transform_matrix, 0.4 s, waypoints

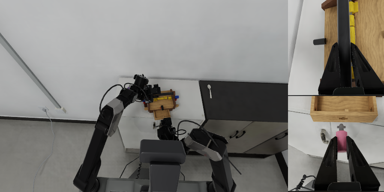R 323 -57 22, 84 14 -52, 16 -99 0, 15. L 475 -10 117, 38 -69 -61, -90 -14 -41, 17. Camera -84 50 927, 56 2 -83, 3 -100 0
right matrix: 0.517 0.160 0.841 0.323 0.080 -0.987 0.138 -0.057 0.852 -0.004 -0.523 0.022; gripper: 0.015
left matrix: -0.199 -0.901 0.385 0.475 -0.709 -0.139 -0.692 -0.010 0.677 -0.411 -0.611 0.117; gripper: 0.017

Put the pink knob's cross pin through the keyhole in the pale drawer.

right matrix: 0.521 0.154 0.840 0.327 0.081 -0.988 0.131 -0.058 0.850 0.000 -0.527 0.022; gripper: 0.000
left matrix: -0.182 -0.911 0.370 0.473 -0.719 -0.133 -0.683 -0.009 0.671 -0.390 -0.630 0.109; gripper: 0.000
